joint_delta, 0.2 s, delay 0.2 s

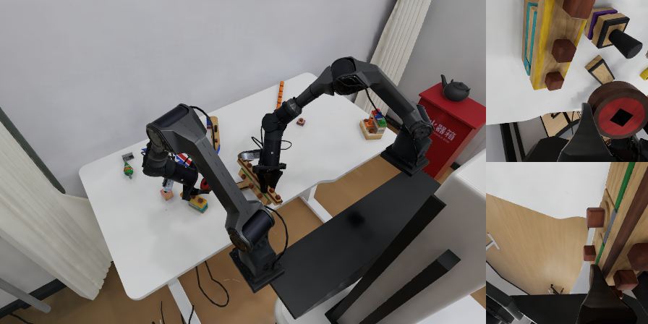R joints 49 141 -87 52 52 4, 176 108 101, -48 43 -76, -2 -87 -49, 31. L joints 18 130 -64 -43 57 16, 305 264 104, -16 -62 -77, 59 -68 43, 51. Camera -257 508 932, 53 -37 -77, -57 -82 0

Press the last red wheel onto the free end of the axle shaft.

R500500500500500500469 L506480646347532597459
